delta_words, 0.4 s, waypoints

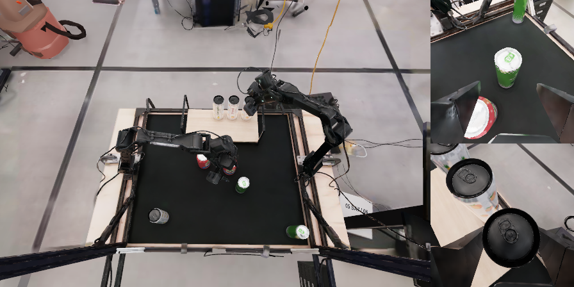R 172 853 602, -46 81 36, 61 0 79, 58. L 69 862 236, 61 71 -36, -52 0 -86, 71. Camera 1032, 0 92 40, 100 0 0

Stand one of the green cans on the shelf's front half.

R down 3 near 1 tipaway 0 open 14 L right 35 down 31 near 21 open 1
